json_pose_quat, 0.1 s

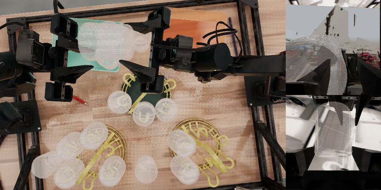R 125 26 392, 19 83 53, -98 22 0, 71. L 106 107 383, -16 -91 39, -98 17 0, 29. Camera 0 9 799, 4 -1 -100, -11 -99 1
{"right": {"position": [0.125, 0.026, 0.392], "rotation": [0.681, -0.302, 0.379, 0.548], "gripper": 0.071}, "left": {"position": [0.106, 0.107, 0.383], "rotation": [0.639, 0.357, -0.423, 0.535], "gripper": 0.029}}

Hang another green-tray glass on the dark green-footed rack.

{"right": {"position": [0.123, 0.019, 0.394], "rotation": [0.684, -0.299, 0.376, 0.550], "gripper": 0.057}, "left": {"position": [0.112, 0.124, 0.375], "rotation": [0.636, 0.361, -0.427, 0.532], "gripper": 0.030}}
